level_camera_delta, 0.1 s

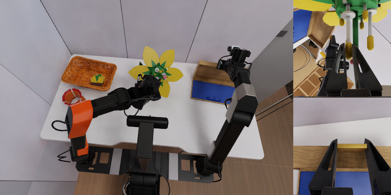R 453 728 606, 17 62 77, 98 0 -21, 36. L 66 626 409, 48 45 75, -33 -70 63, 9. Camera 889, 1 89 46, 100 -1 0

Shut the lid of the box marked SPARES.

R496496482501499500489 L500500500500500500491
